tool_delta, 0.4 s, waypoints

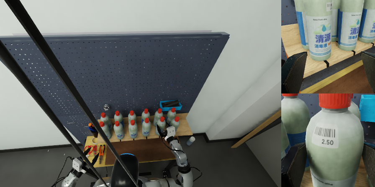R 152 684 371, -37 2 93, 93 1 37, 58. L -280 729 207, 47 0 88, 88 -1 -47, 62. Camera 1145, 1 72 70, 100 -1 0

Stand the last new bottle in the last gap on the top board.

R495499500508500501465 L500500500500500500501
